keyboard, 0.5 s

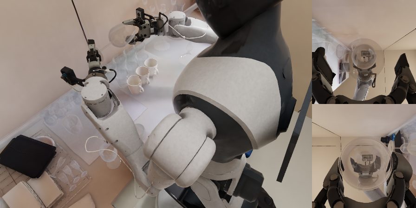R -140 446 753, -97 0 -24, 0 100 0, 81. L -242 444 591, -24 1 97, 0 -100 1, 112. Camera 815, 0 79 61, 100 0 0

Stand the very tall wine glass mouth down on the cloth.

R> x20 L> f1 w1 x4
